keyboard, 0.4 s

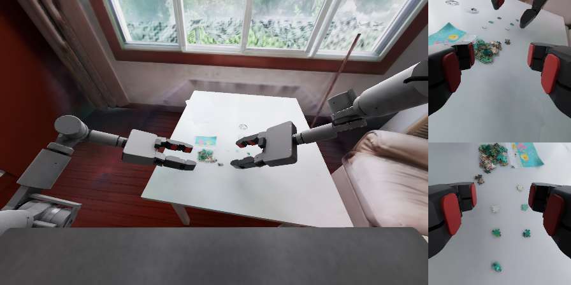R 121 605 457, -64 71 30, 29 -14 95, 106. L -116 595 436, 87 48 11, 20 -16 -97, 106. Base. Camera 665, 0 75 67, 100 0 0

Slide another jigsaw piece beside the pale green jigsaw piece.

R> a30 f4 w17 L> a8 r29 s13 B 0 0 -0.2
